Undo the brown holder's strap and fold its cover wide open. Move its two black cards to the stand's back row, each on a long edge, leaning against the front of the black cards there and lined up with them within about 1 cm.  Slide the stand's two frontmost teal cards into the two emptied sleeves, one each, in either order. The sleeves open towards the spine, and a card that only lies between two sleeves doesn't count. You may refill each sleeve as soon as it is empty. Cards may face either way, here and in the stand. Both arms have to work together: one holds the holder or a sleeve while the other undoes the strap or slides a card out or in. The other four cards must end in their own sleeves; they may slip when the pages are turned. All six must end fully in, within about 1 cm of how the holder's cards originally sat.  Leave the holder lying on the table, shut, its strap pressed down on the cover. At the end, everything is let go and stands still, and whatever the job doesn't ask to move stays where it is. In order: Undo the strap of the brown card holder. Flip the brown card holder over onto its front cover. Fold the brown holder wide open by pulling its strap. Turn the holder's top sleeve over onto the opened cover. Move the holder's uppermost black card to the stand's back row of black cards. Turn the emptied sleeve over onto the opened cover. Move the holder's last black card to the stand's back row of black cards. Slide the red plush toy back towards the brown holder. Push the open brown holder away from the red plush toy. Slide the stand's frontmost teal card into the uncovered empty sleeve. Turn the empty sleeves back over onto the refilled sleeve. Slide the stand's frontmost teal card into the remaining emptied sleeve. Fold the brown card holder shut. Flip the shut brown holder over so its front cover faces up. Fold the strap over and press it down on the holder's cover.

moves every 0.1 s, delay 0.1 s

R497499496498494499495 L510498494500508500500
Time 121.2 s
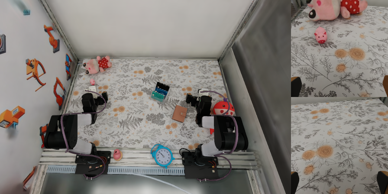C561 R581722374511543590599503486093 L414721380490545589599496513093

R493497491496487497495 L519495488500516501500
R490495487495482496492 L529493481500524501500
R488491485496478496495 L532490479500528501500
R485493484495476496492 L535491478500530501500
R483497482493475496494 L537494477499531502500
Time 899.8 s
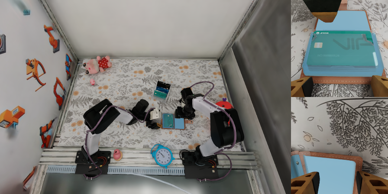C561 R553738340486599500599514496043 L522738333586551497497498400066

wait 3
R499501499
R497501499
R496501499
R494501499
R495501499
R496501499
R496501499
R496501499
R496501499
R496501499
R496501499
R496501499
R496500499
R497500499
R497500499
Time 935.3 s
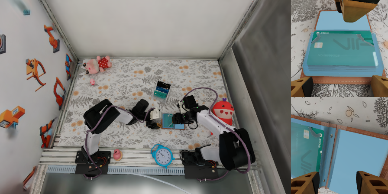C561 R545734332468593517595529514043 L522738333586551497497498400066

R524503526522512488500
R524503527522513488500
R524502526522513489500
R524501527522514489500
R524500528523514490500
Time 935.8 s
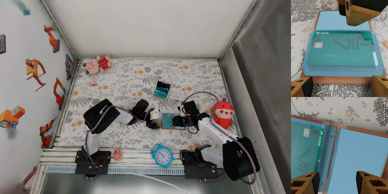C561 R545735332468590529595528516043 L522738333586551497497498400066

R524499528523515490500
R525498529520514490500
R524496529517514489500
R524497528515514489500
R525497526513514489500
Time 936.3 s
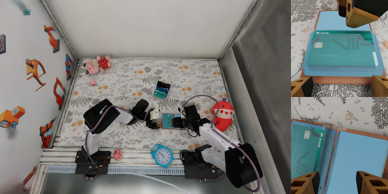C561 R545736333468587538595527517043 L522738333586551497497498400066

R525498525513513489500
R525498524512513489500
R525498524512513489500
R525498524512513489500
R525498524512513489500
R525498524512513489500
R524498523512512490500
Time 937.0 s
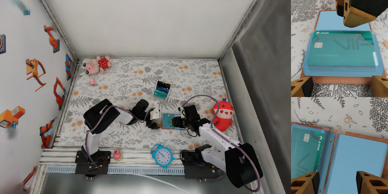C561 R546736334470586540595526516043 L522738333586551497497498400066

R522498520510511490500
R519497517509509491500
R518497516508509491500
R517497514507508492500
R517498514507508492500
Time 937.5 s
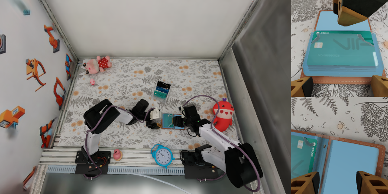C561 R547736335472586544596524514043 L522738333586551497497498400066

R517498513507507492500
R517498513507507492500
R517498513506507492500
R516497513506507492500
R516497513507507492500
R516497513507507492500
R516497513507507492500
R517497513507507492500
R500500500500500500500
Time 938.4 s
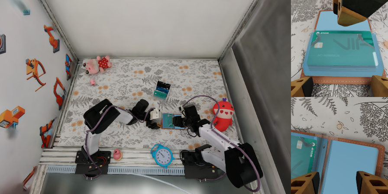C561 R547736335473586544596524513043 L522738333586551497497498400066

R500500500500500500500
hold
R506501503501502497500
R507501503501503497500
R506501503501502497500
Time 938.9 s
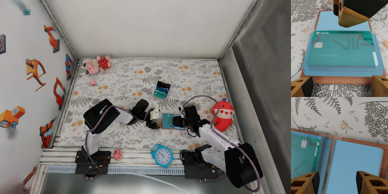C561 R546736335470585543595526515043 L522738333586551497497498400066

R502501501501501498500
R501500500500500499500
R503501501
R504501502501502498500
R506501503501502497500
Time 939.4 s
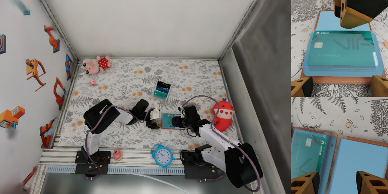C561 R544735334466585542594529516043 L522738333586551497497498400066

R507501503501503496500
R507501504502503496500
R508501504502503496500
R508501504502503496500
R508501504502503496500
R508501504502503496500
R508501504502503496500
R507501504502503496500
R506501504502502496500
R505500503502502497500
R505500503501502497500
